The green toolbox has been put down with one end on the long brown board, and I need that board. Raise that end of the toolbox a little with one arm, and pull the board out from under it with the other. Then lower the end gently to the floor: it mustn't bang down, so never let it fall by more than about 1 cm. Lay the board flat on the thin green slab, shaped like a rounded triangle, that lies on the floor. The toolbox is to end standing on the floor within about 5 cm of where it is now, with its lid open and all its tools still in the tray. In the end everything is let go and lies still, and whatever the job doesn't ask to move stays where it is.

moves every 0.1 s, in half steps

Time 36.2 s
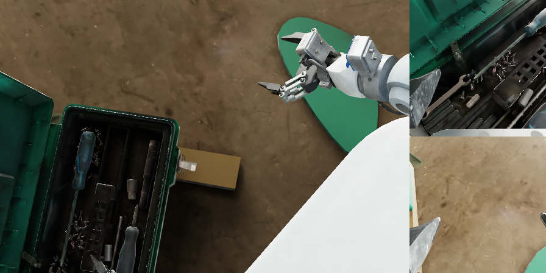C575 R532741354430562536542495591101e646651279 L439743254453562563579498562101e530665139

R497510484499498496500 L509492526494510511494
R494518466498494494500 L520482554486522520494
R492512472497494497500 L515482545492516512495
R495514473498496494500 L512482545493516514491e454518495
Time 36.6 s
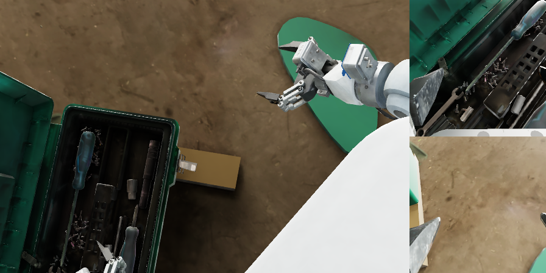C575 R531744350431564533539494592101e646651279 L442740262453562563585511552095e525669140

R494520466498494491500 L514484554486522520492e441526498
R489520457496492493500 L520480570486526520488
R490520458496492493500 L519478568487528522491
R490520458496492493500 L515482564486528523487
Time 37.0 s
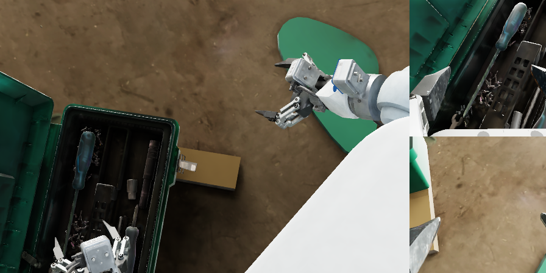C575 R530749341434569528534494594101e646651280 L445737274455562564589530533081e512675141

R489522459496494493500 L514484562484528522491
R489522459496494493500 L512486563486530520488
R488522458496492493500 L510488560486530520491
R489522459496492493500 L507494554484530519489e441532535
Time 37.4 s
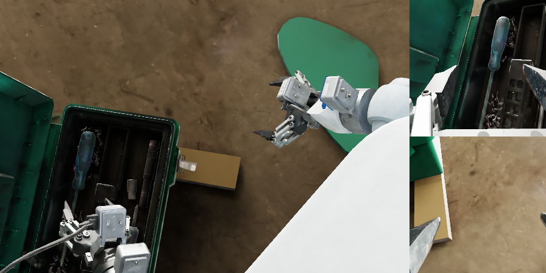C575 R528753334436573524530495595101e646652281 L447735285459563565589545513069e498681145

R487522461498494494500 L507494554484530519492e445530540
R487522461499494493500 L503496553486528517495
R489524459496494493500 L503498550485530516500
R487524461496492493500 L501500547483530517500
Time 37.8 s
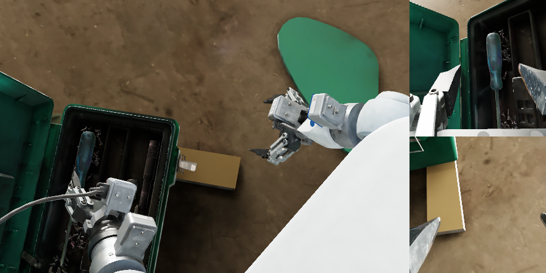C575 R526759325440578519524495597101e644655282 L449734298466567566581557484061e484687155

R489526462496492493500 L498500547483530517500e455522549
R489526462496494493500 L497502545485530516500e448518550
R489528462498494491500 L497502545486530515500
R486528462496494493500 L496506541483530514500
